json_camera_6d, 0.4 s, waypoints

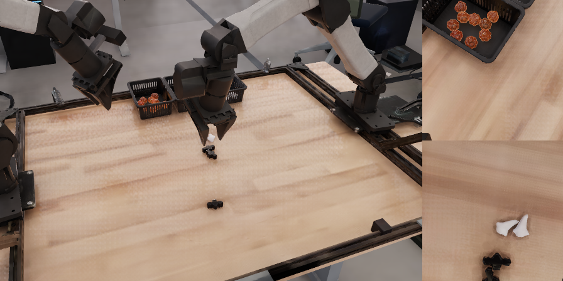R 3 -4 935, -20 54 82, 86 -30 41, 43. L -269 -91 956, 32 45 83, 80 35 -50, 38. Camera 595, 0 -82 -57
{"right": {"position": [0.003, -0.004, 0.935], "rotation": [-0.471, -0.786, 0.401, 0.858, -0.304, 0.413], "gripper": 0.043}, "left": {"position": [-0.269, -0.091, 0.956], "rotation": [0.512, -0.824, 0.241, 0.795, 0.349, -0.496], "gripper": 0.038}}

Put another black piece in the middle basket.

{"right": {"position": [0.002, 0.023, 0.959], "rotation": [-0.497, -0.771, 0.397, 0.840, -0.313, 0.444], "gripper": 0.045}, "left": {"position": [-0.269, -0.091, 0.956], "rotation": [0.512, -0.824, 0.241, 0.795, 0.349, -0.496], "gripper": 0.038}}
